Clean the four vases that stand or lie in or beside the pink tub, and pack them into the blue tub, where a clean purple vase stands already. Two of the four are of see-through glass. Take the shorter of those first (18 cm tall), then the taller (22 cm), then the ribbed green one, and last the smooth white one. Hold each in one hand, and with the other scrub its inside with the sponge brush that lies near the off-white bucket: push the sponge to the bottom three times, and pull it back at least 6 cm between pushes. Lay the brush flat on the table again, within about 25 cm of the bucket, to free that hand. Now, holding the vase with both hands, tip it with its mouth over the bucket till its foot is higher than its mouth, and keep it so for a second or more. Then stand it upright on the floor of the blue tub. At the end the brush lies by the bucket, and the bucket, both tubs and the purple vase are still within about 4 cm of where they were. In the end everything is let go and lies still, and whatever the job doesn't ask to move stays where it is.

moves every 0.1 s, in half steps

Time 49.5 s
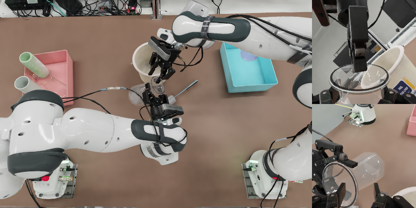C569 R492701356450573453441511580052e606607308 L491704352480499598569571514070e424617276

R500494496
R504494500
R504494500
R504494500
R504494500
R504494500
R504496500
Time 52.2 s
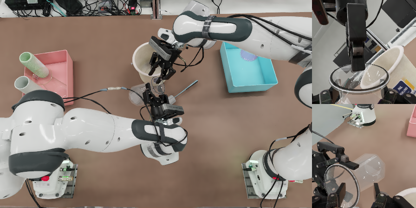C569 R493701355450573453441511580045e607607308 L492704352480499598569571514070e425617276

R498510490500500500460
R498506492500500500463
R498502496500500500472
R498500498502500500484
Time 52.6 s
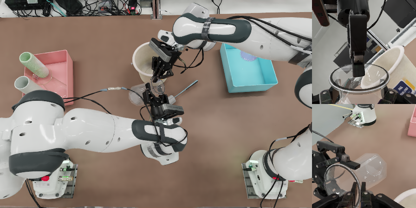C569 R493702354450573453441511580008e607607308 L492704352480499598569571515070e425617276

R498500500502500500492
R498500500502500500492
R498500500500500500492
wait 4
R498498502500498504492 L500498502500500502490
R498496506 L500496506
R494490518500498514492 L496490516500500512490
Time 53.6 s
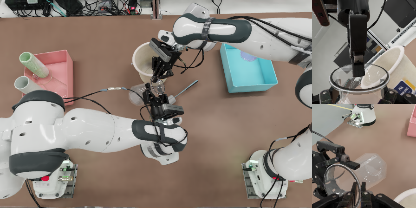C569 R493702354449573454442511581008e607607308 L492704352480499598569571515070e425617276

R492484528500498522492 L492484528498500522490
R488476544500498534492 L488476542498500532490
R486472552498498540492 L484472552496498540490
R480470560498496546492 L480470560494498546490
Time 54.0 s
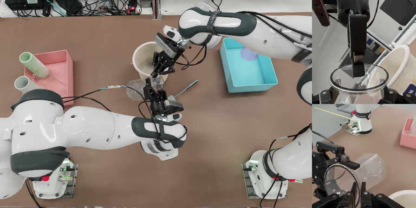C569 R492698359439564454441501581008e609607309 L491700357480494598556581517070e425617277

R476470566496496550492 L476470566492498548490
R474472570496494554492 L474470570492498552490
R472472572494494556492 L472472572490498552490
R472474572494492556493 L472472572490498552490
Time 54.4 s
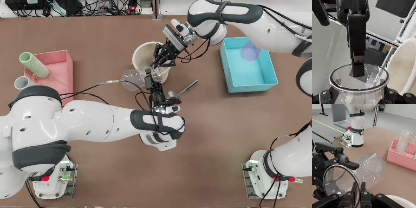C569 R491694369425548455443486581007e613611316 L489696367480489597534592518070e424617279

R472474572494492556493 L472474570490500554490
R472476570494492558493 L472474570490500554490
R472478570494492558493 L474476570488500554490
R472480568494492558493 L474478568488500554490
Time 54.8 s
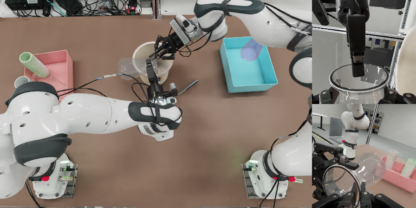C569 R490691377417530454446474580007e615619325 L488692375480485597512598518070e423617282

R474484566494492556493 L476482566488500552490
R476488550496492544493 L478488550488502538490
R478492544496494540493 L480492544488502534490
R478492538496494536493 L482492538490502530490
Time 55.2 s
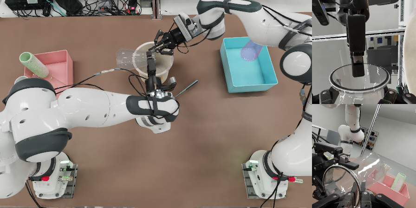C569 R489689386413511452451465580007e617631334 L486690383482482597491598516070e422617284

R480492534498494534493 L484492534490504528490
R482494528498496528493 L486494528490504522490
R484498524496496524493 L488498526488504520490
R484498522496496522493 L488500522488504518490
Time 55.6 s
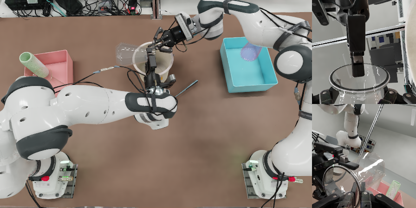C569 R488688390413500451455459579007e617639338 L485688388483480597479596516070e421617285

R486498522496496524493 L488500522488504518490
R486500520498496522493 L488500520488504516490
R486502520498496520493 L490502520488504516490
R484504518498496520493 L488504520488504514490
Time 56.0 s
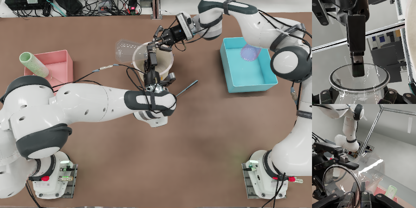C569 R488687393413493451458456579007e616644340 L485687390485479597472595516070e421616286

R484504514498496516493 L488506514490504510490
R484506510498498512493 L490506510490504508490
R486506506498498510493 L490508506490504504490
R486506504498498508493 L490508504490504502490
